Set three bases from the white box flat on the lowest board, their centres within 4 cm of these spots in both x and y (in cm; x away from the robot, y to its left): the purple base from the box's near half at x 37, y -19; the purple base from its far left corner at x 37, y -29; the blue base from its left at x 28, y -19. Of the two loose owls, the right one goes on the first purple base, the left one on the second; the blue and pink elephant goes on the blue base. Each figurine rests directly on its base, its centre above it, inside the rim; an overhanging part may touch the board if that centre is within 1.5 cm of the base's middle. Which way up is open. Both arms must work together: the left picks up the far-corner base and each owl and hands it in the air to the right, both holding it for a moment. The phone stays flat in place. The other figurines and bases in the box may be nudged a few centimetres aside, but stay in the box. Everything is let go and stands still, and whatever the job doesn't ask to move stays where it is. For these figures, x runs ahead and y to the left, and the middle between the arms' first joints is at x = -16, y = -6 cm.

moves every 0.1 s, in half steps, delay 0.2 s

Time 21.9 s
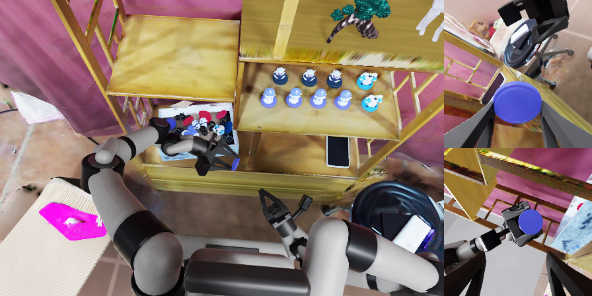C566 R530742324443469576504591540058e611694259 L514742343592525471463575445042e435679313

L524486470484488477500e468542475
L512494479487490485500
R495498506 L505496490493494493500
R489498513 L506492498498496494500
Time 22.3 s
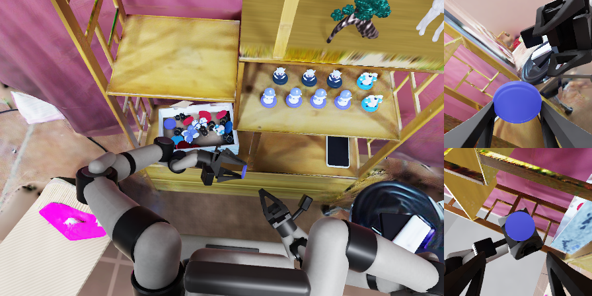C566 R530743324443470576505592540058e611695259 L519740336597506477480571433042e430686309

R487494517 L506490498e489514491
R489494515 L504492500500500496500e487516489
R491494513 L502498496
R491494513 L501500494496498498500
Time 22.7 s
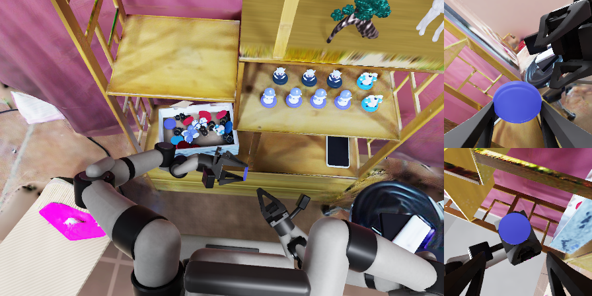C566 R528743325443471577504592538058e611695260 L520739337598503478483572433042e429688308

R493494515 L502494498
R493492515 L502492498498500496500
R495494512 L502494498
R497496508 L502494500e493510493
